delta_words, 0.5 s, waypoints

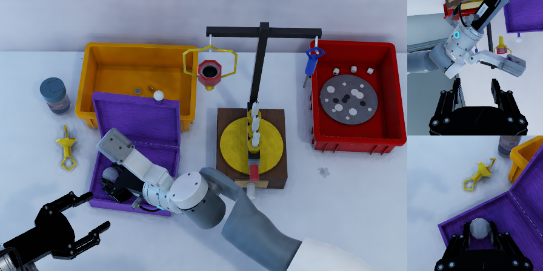R -177 1004 410, -65 63 43, 54 -1 84, 30. L -172 835 278, 81 18 56, -53 -18 83, 48. Camera 1056, 0 90 44, 100 0 0

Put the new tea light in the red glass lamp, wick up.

R right 9 up 31 near 7 tipnear 1 cw 1 tipleft 2 close 7 L right 0 tipaway 0 open 1
